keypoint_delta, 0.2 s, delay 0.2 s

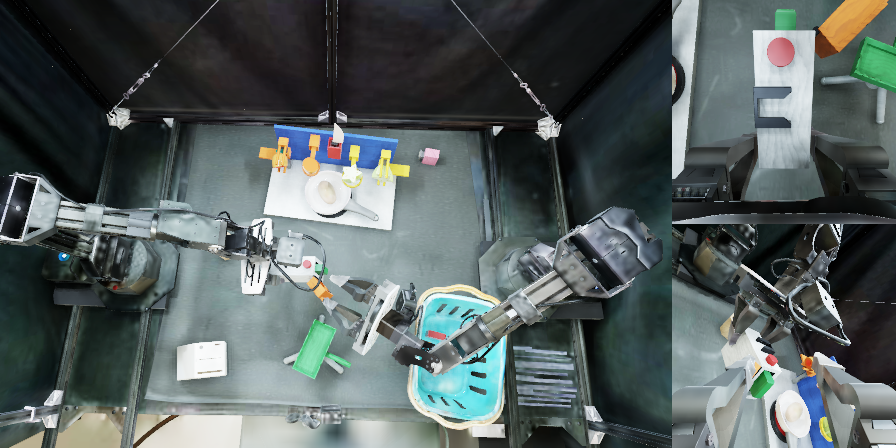R -2 785 117, -79 22 57, 27 -71 64, 47. L -114 897 181, 41 91 -8, -8 -5 -100, 40. Camera 1043, 1 95 30, 100 -1 0

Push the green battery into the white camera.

R491461506500486517553544536 L563507523532489553517487474
